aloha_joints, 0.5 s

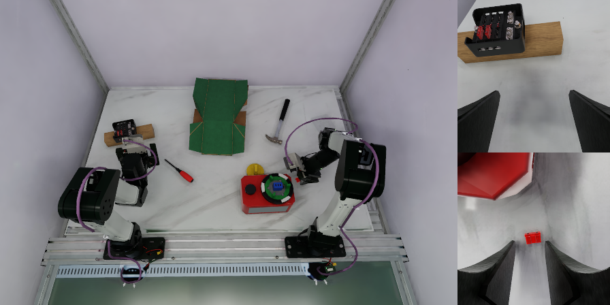R joints -11 102 57 -58 -31 -113, 257 -296 20, -10 54 -84, 99 16 -2, 37. L joints -5 90 12 65 -18 1, 353 330 77, 95 23 -22, 21 -97 -9, 84. Camera -184 -6 960, 51 -1 -86, -1 -100 0
[-0.085, 1.569, 0.204, 1.133, -0.306, 0.019, 1.00, -0.193, 1.785, 0.994, -1.005, -0.533, -1.971, 0.44]

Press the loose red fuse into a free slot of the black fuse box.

[-0.085, 1.569, 0.204, 1.133, -0.306, 0.019, 1.00, -0.191, 1.826, 0.980, -0.955, -0.563, -1.969, 0.36]
